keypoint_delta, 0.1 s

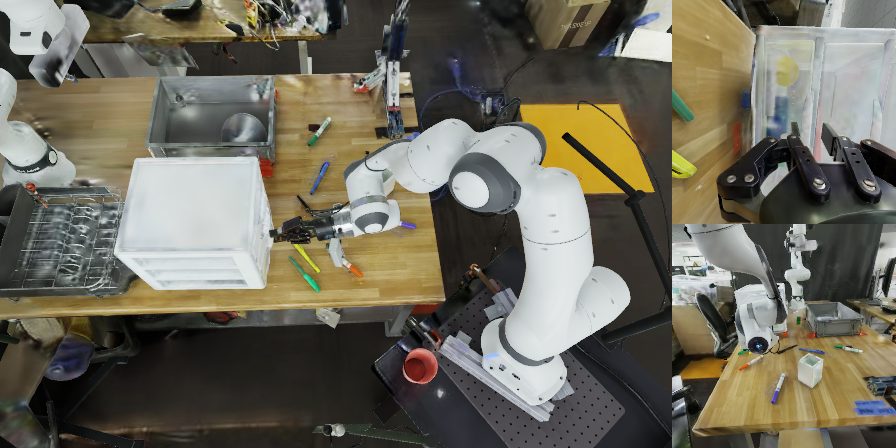R -157 1105 505, -98 14 -16, -13 -99 -3, 33. Camera 1229, 1 90 44, 100 -1 0

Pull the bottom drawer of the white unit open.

R493505504501507500499498501
